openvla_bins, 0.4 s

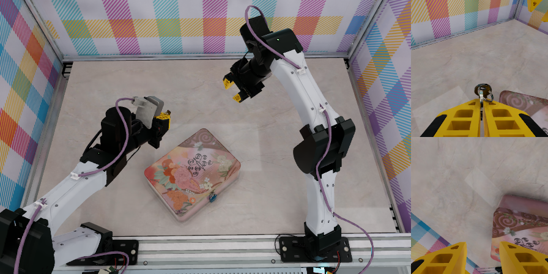R 78 -132 892, -42 32 85, 59 81 -1, 29. L -113 -55 884, 60 -45 66, 79 48 -39, 1. Camera 943, -1 -49 -87

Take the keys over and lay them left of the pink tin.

139 129 126 128 128 128 82 89 136 125 100 107 114 0
